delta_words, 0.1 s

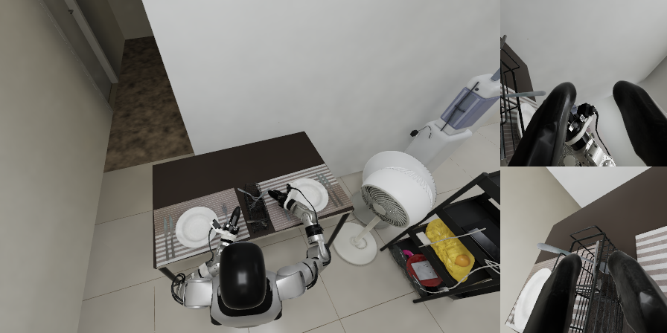R 79 882 538, -66 24 71, 67 62 41, 21. L -74 805 412, 32 -29 90, 16 -92 -36, 30. Camera 1061, -2 79 62, 100 3 0

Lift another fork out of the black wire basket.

R left 11 down 8 away 11 tipaway 0 open 1 L right 0 open 1
